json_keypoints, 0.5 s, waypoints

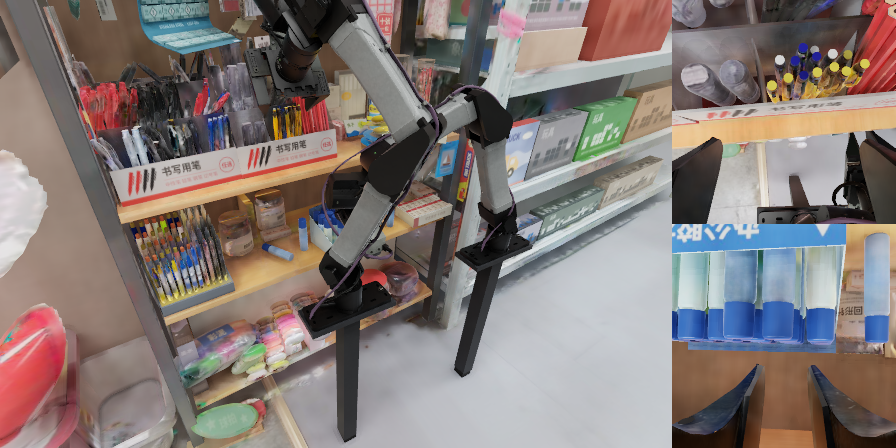R 196 134 128, 59 0 -81, -4 100 -3, 27. L 190 270 423, 82 -3 -57, -2 -100 1, 87. Camera -519 521 604, 76 -39 -53, -46 -89 -1
{"right": {"points": [125.5, 133.8, 225.4, 197.1, 110.2, 129.0, 195.4, 157.5, 127.8]}, "left": {"points": [91.7, 272.8, 490.9, 189.2, 216.1, 423.5, 191.7, 323.1, 422.0]}}

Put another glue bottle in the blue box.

{"right": {"points": [149.4, 208.3, 211.8, 241.3, 167.8, 142.1, 238.9, 212.7, 128.6]}, "left": {"points": [91.8, 272.8, 490.9, 189.2, 216.1, 423.5, 191.7, 323.0, 422.0]}}
